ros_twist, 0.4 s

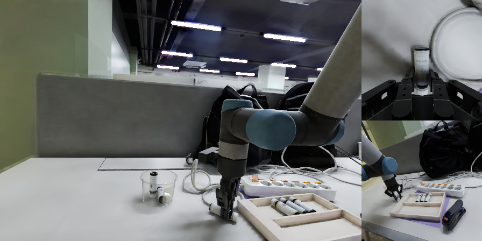R 467 148 23, 0 0 -100, 69 -72 0, 22. Camera 33 383 312, 97 -20 -10, -19 -98 6

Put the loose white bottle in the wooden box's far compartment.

twist: {linear: {x: -0.001, y: 0.000, z: 0.051}, angular: {x: 0.00, y: 0.00, z: 0.00}}
gripper: {position: 0.000}
